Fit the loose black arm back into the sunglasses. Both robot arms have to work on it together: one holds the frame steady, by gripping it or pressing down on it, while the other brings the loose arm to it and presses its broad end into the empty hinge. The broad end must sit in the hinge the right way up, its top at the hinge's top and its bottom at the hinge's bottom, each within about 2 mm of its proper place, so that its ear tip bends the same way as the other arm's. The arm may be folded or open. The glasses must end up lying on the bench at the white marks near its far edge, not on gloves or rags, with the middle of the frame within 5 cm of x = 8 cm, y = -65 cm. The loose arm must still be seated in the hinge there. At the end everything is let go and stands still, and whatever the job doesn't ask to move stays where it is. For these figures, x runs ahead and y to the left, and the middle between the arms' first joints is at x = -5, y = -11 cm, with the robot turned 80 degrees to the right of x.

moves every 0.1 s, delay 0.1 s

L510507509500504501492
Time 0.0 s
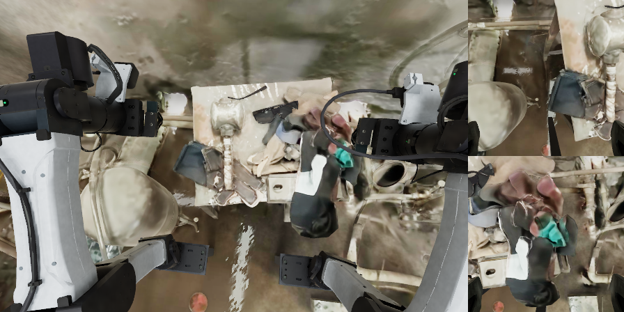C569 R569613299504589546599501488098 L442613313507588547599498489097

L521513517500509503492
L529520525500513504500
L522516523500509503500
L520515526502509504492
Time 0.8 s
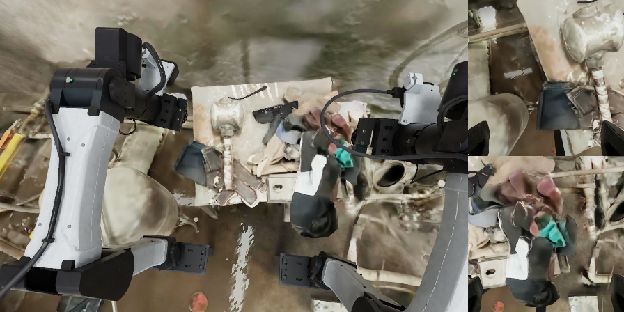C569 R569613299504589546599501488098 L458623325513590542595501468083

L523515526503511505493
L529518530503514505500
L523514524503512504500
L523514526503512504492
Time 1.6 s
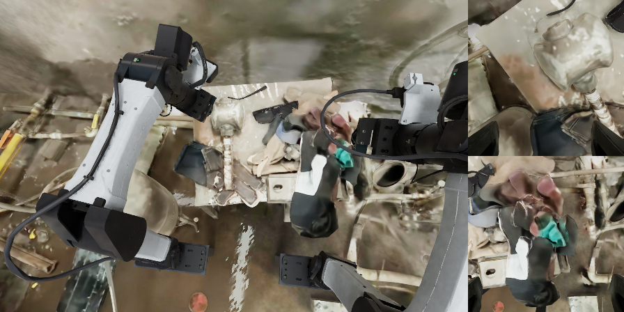C569 R569613299504589546599501488098 L473636338515592536584507447069

L526506528505513503492
L532509532505515504500
L526508526504512503500
L526510525503512503493
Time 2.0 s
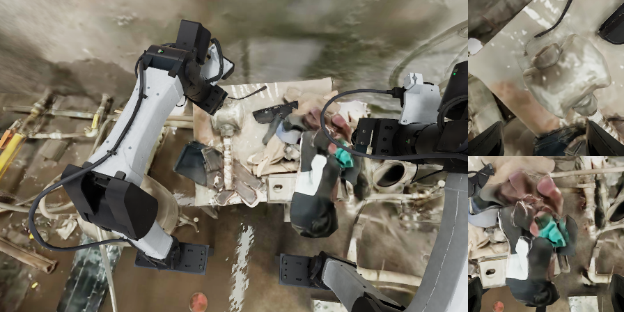C569 R569613299504589546599501488098 L481641346516592535576510436060

L526509526504513504493
L532511531504515504500
L526511523503513503500
L526513523502513504492
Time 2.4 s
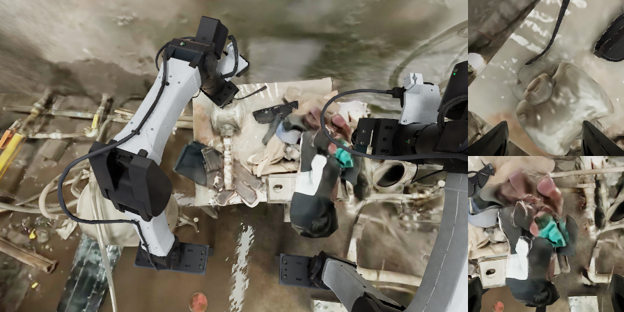C569 R569613299504589546599501488098 L488645353518592534569513429055

L527512523502513504492
L531512527502515504495
L525514518501513504500
L520515512499511504492
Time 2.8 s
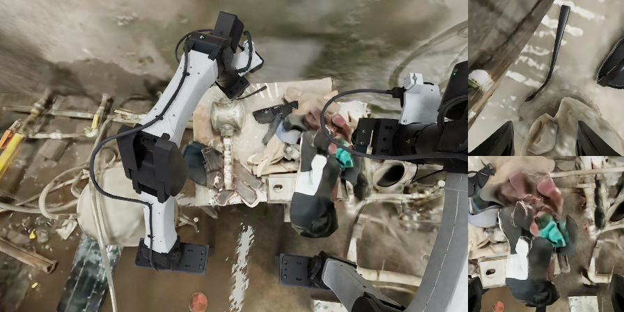C569 R569613299504589546599501488098 L497650362519592534559517421045

L516513509499510504493
L517509511500509503500
L515510508499509503500
L513510504498508503500
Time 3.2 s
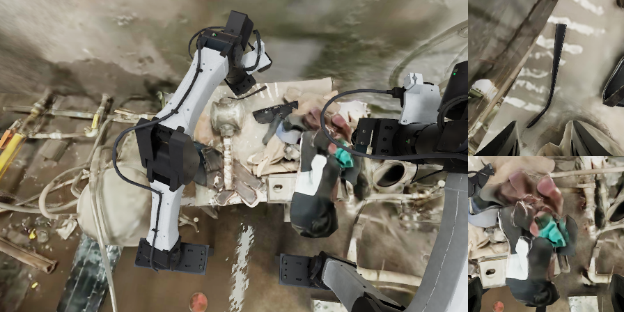C569 R569613299504589546599501488098 L501652366520592533553518417040

L510510503498507503500
L509509501498506502500
L509509501498506502500
L510508501498505502500
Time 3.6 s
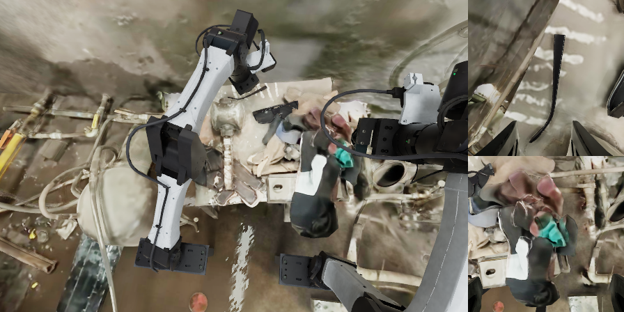C569 R569613299504589546599501488098 L503654369519593532549519415040

L510508502498505502500
L508508499498505502500
L505508496497504502500
L503507495497503502500
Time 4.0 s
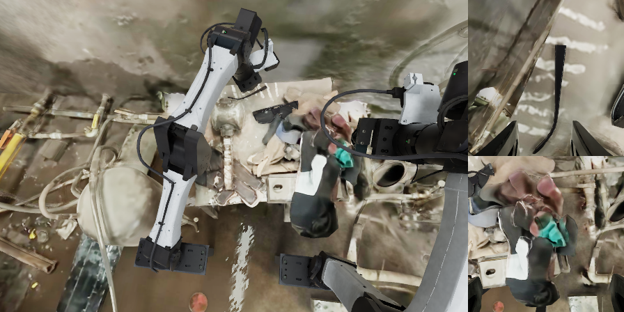C569 R569613299504589546599501488098 L505654370519593532547520414040

L503506496498502501500
L503506497
L503506497498502501500
L503505497
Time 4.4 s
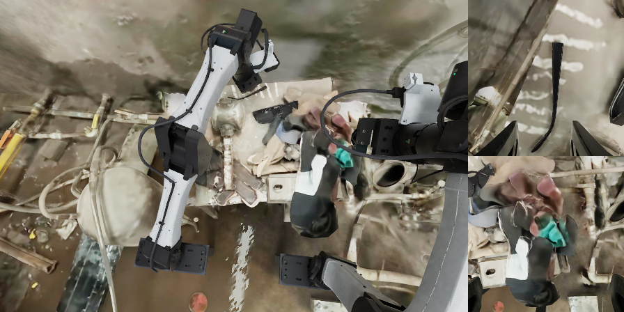C569 R569613299504589546599501488098 L505654369519593531546519414040

L503505498
L502502499
hold
L500497501
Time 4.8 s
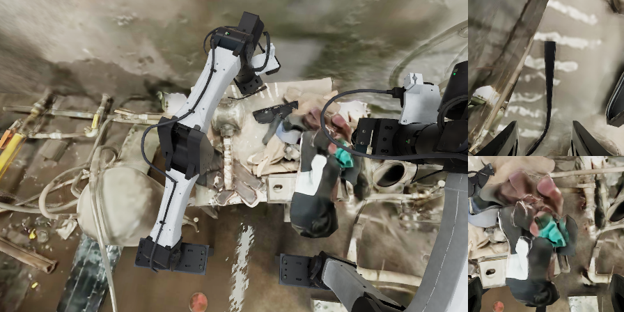C569 R569613299504589546599501488098 L506656369519594529545518413040

L500498501
hold
hold
L509509505501501497493
L516518509502501495493
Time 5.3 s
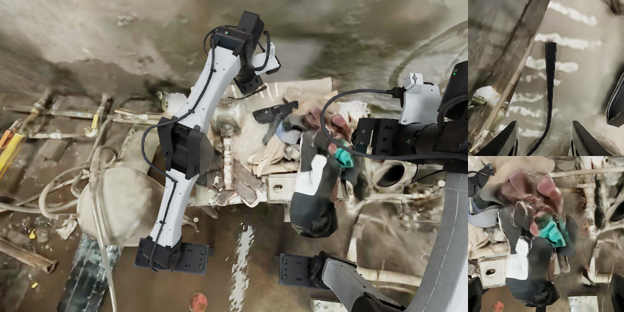C569 R569613299504589546599501488098 L506656369519594529545518413037

L516519509502501495500
L519522510502501495492
L520517512504501494492
L519519513504501494500
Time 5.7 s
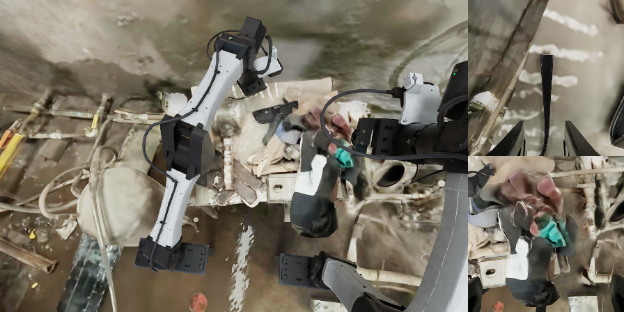C569 R569613299504589546599501488098 L510661371523592531544519412026

L516520510502500495500
L513517509501500496500
L511515508501499497500
L509514507501499497500
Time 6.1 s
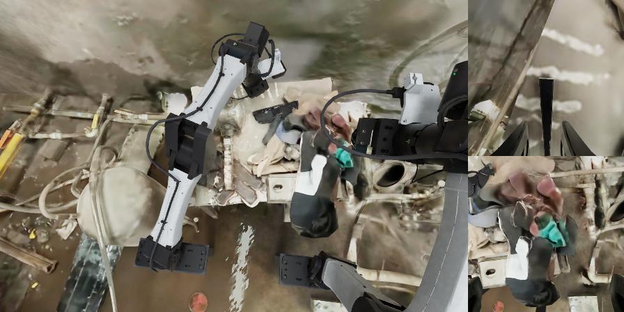C569 R569613299504589546599501488098 L513666373525592531543518412026

L508508506501499497500
L507506506501499497500
L507509505
L507511506
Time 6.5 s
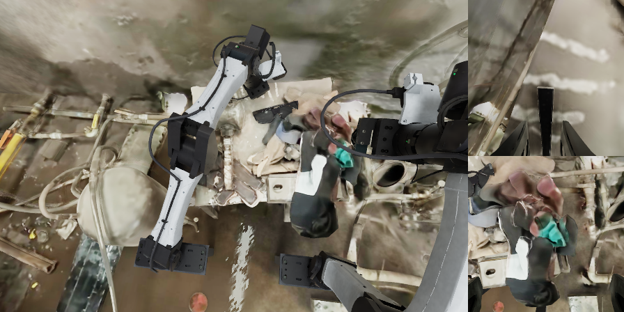C569 R569613299504589546599501488098 L513669374525592531543518412026

L507509506501499498500
L507505505502499497500
L506505504501499498500
L505505503
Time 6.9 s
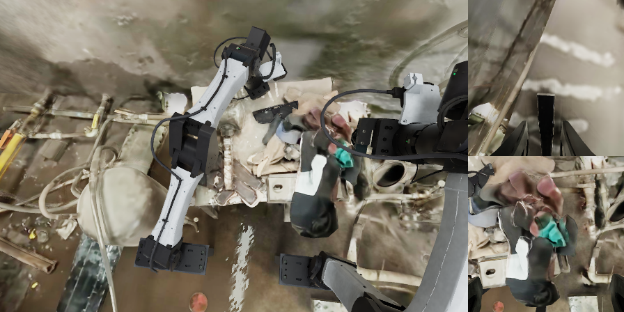C569 R569613299504589546599501488098 L514669375526591532543519412026

L504505502
L504505502
L504506501
L503506501
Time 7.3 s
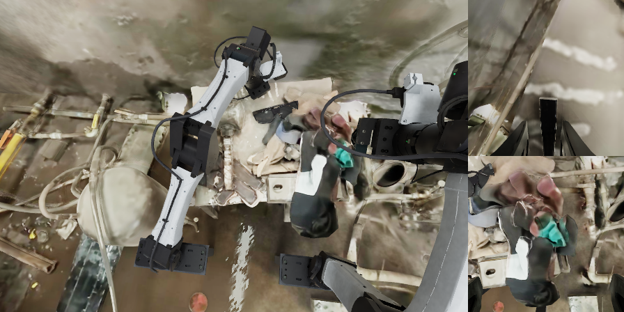C569 R569613299504589546599501488098 L515669375526591533543519412026

L503506501
L502505500
L502506500
L501505500
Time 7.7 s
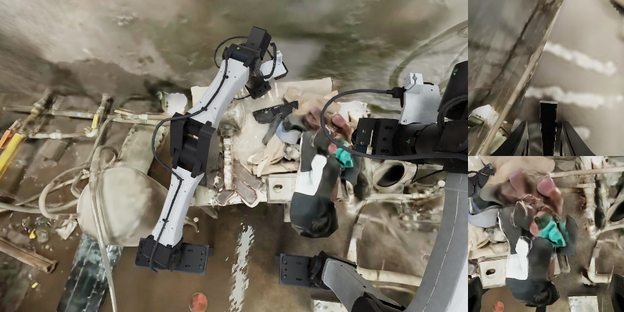C569 R569613299504589546599501488098 L515669376527590533544519412026

L500505499
L499506499
L499506499
L499505499
L499505499
L499505499
L499505499499500501491
L499505499499500500491
L498505499499499501485
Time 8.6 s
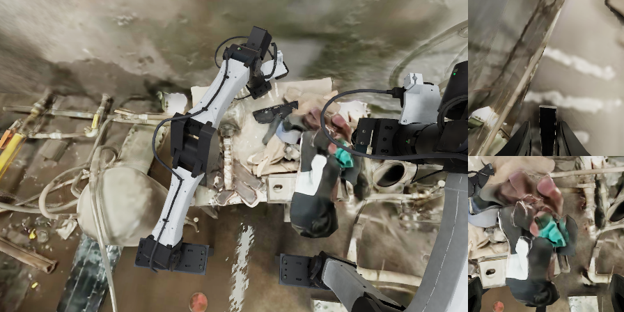C569 R569613299504589546599501488098 L516669376528590534544519412014

L497505499499499501487
L496505498499499501490
L495505498498499502491
L496505498498499502495
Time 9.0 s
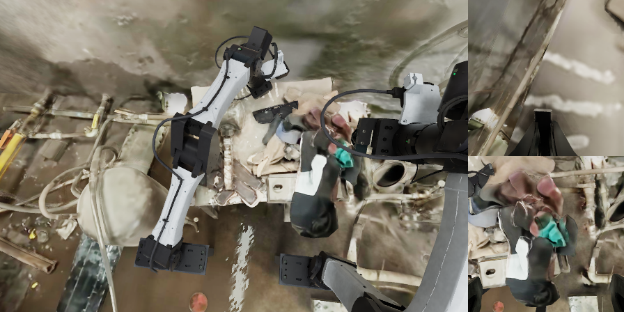C569 R569613299504589546599501488098 L517669376529590534544519412010

L496505498498499502495
L496496499499499501495
L497487501501499500490
L498472504504499498490
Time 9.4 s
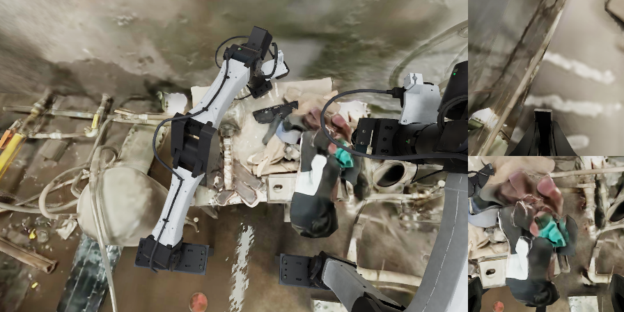C569 R569613299504589546599501488098 L517669376528590534544519412010

L498458506508499496490
L498453507509499496490
R493501504501500508495 L499439507511498492490
R485502508501501516495 L500424508513497488490
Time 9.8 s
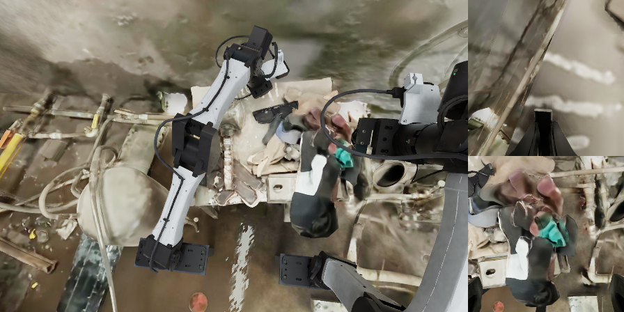C569 R569613299504588546599502489097 L517669376528590534544519412010

R486502508501501515500 L500425507513497488490
R489501506501501511500 L502426506513498489490
R493499503501501507500 L501429506513499490490
R488499505502501513494 L502423502510497485490
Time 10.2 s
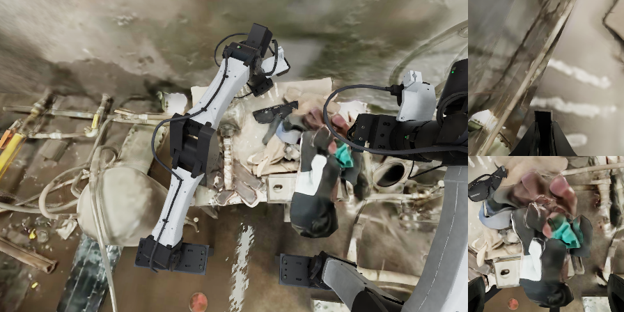C569 R566614301495588546599512488094 L517665377531588536546519413010

R489499505502501512494 L502427501509497486490
R491499504501501510500 L500428501509497487490
R486501507501501514500 L500421499508495483490
R489501506501501512495 L499425500508496485490
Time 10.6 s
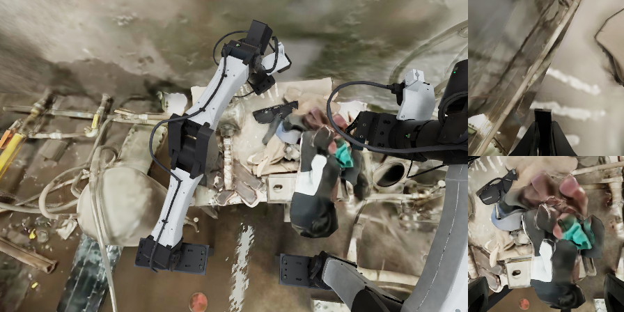C569 R563613302487587548597522487087 L519662376536586535550514415010

R491501505501501510495 L498428501509497487490
R487501508501501514500 L498425498506494484490
R489501508501501512500 L497428498506495485490
R492501507501501510500 L496429499507496487490
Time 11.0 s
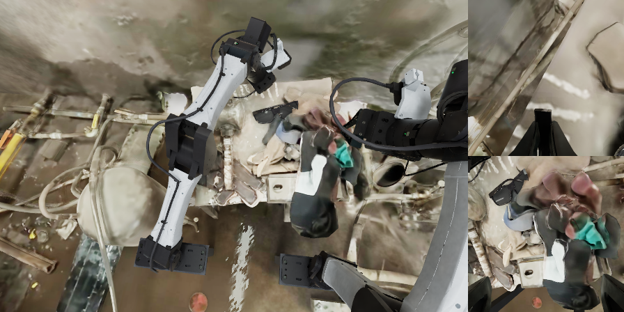C569 R561614303480585548594530486084 L520660375540585534554508416010

R488501509502501515500 L496423494505494484490
R490500507502501513494 L496427495505495486490
R491499506502500510494 L495429495506496487490
R487499509502501514500 L494429491503494485490
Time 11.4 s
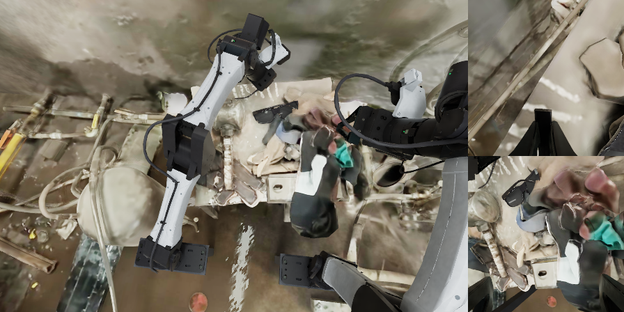C569 R559614305473583548591538485079 L521656374545583533558501419010

R481500512503501520500 L493428486498491482490
R483501511502501518495 L493430487499493484490
R481499513503501521495 L493430484497492483490
R479497515504501524500 L493433480493490481490
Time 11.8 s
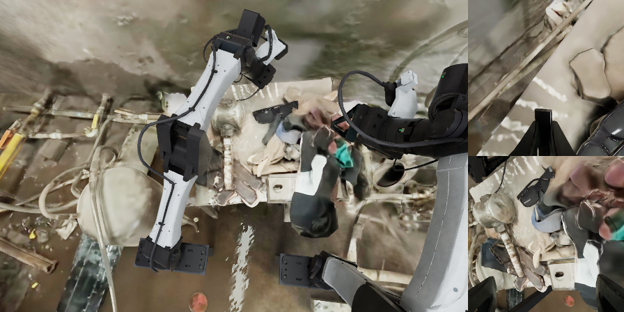C569 R554616307460577550583553484074 L520652372550581531564489424010

R476498516504501528494 L494432473488488479490
R474497517504502530495 L496431466485488477490
R473494518505502531492 L497433461482488477490
R473491518506502531495 L497437458480488476490
